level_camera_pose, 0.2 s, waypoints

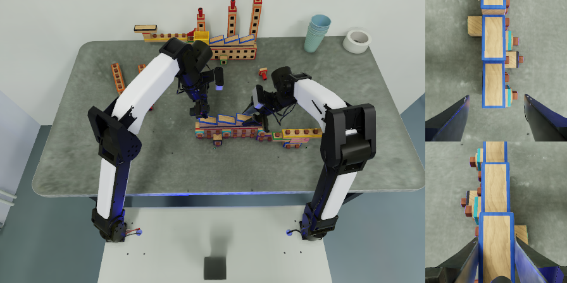R 101 724 482, -71 71 -2, -2 1 100, 31. L -34 657 477, 25 97 -1, 2 -1 -100, 53. Camera 823, -1 88 48, 100 1 0
R525681371429571498498501600031 L492664369525597499502499400053

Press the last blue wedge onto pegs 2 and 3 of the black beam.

R527686370434575497499503600000 L491664369525597499502499400054
